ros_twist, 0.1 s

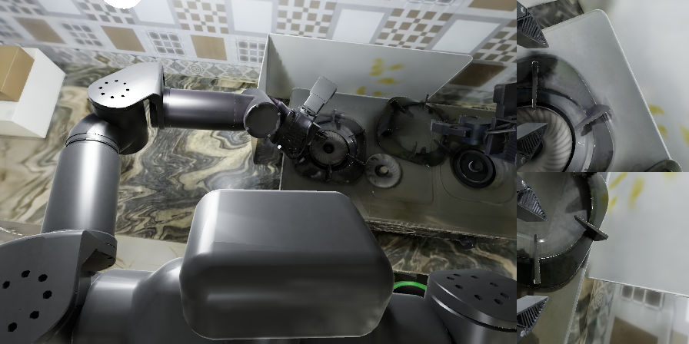R 518 -528 193, 59 15 -79, 23 -97 -1, 86. L 462 -114 195, 45 -28 -85, -53 -85 -1, 86. Camera 86 10 959, 28 2 -96, 9 -100 0

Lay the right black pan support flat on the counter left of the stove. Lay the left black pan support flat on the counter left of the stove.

right_twist: {linear: {x: 0.000, y: -0.006, z: -0.016}, angular: {x: 0.00, y: 0.00, z: 0.00}}
right_gripper: {position: 0.086}
left_twist: {linear: {x: 0.002, y: -0.002, z: -0.019}, angular: {x: 0.00, y: 0.00, z: 0.00}}
left_gripper: {position: 0.086}
